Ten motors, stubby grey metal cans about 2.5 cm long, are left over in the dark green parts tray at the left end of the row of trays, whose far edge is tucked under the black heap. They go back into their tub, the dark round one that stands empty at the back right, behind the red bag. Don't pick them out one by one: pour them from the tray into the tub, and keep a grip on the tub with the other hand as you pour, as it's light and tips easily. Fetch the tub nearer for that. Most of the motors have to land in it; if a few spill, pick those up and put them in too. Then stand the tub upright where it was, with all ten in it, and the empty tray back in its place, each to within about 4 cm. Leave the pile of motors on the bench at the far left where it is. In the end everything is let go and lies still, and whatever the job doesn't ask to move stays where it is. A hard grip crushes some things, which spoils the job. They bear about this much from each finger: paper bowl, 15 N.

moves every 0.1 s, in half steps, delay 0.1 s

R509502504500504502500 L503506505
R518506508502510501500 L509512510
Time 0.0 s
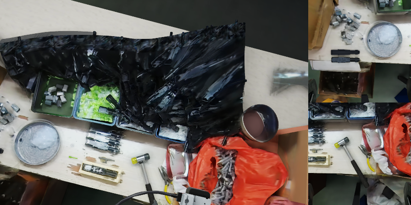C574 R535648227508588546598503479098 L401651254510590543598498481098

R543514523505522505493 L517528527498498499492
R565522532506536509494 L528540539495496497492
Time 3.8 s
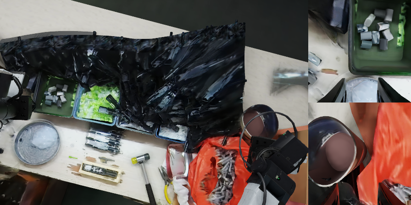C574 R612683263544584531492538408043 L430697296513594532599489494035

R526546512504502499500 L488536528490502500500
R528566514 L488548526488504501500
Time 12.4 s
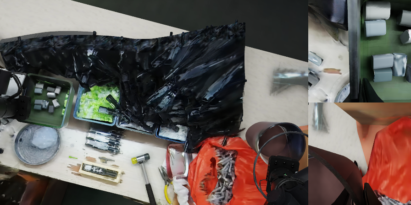C574 R619671251549577541503545411014 L428701295513596526599489490003

R500506500
hold
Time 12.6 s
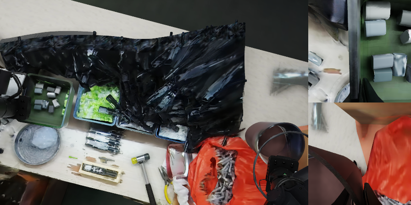C574 R619672251549577540503545411014 L428701295513596526599489490003

hold
R490504500 L507488504504504501498
R480504501498496500500 L514476507509506502498
R453508501496492501500 L533440517520514505498
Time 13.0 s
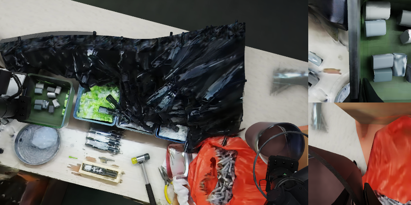C574 R618672251548578540503544410014 L429701296514596526599489489003

R431498502496488499500 L545410524531522507498
R394482505497480495500 L555380530539528509498
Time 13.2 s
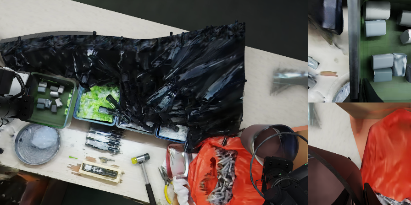C574 R616678250545581538502542409014 L432698297515594529598489485003

R367462513498474492500 L555364530544530512498
R352460511498472490500 L553350530548530513498
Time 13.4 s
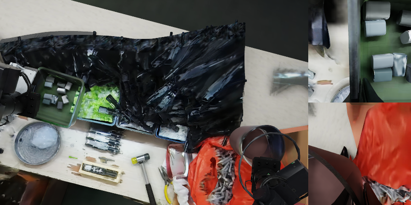C574 R607680250542582538506539408014 L439691299517592536597492475003

R353470507496472491500 L551344531550528513498
R356482502494472493500 L548344528550528513498
